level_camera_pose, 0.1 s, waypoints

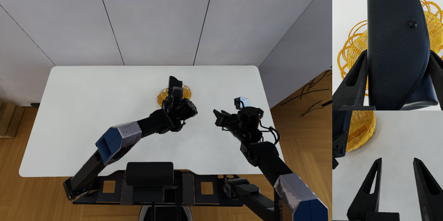R 230 640 273, -25 59 77, 94 35 4, 39. L 47 700 360, 6 56 83, 99 7 -12, 65. Camera 790, 1 92 40, 100 -1 0
R557660318475559577594535504039 L512675340506556583599507488065

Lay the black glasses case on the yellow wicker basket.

R557660318474559576593535504038 L511681339506555583599507488025
